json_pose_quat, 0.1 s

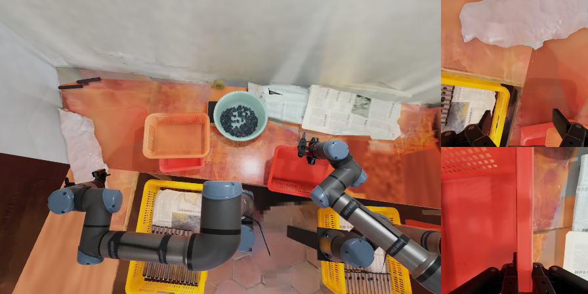R 443 -53 163, 23 -3 -97, 97 -6 24, 12. L 159 854 259, 25 6 -97, 94 24 26, 88. Camera 120 356 1231, 27 3 -96, 12 -99 0
{"right": {"position": [0.443, -0.053, 0.163], "rotation": [0.091, 0.724, 0.679, 0.077], "gripper": 0.012}, "left": {"position": [0.159, 0.854, 0.259], "rotation": [0.081, 0.607, 0.784, 0.103], "gripper": 0.088}}

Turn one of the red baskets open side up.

{"right": {"position": [0.460, -0.055, 0.146], "rotation": [0.048, 0.728, 0.683, 0.039], "gripper": 0.000}, "left": {"rotation": [0.081, 0.606, 0.784, 0.103]}}
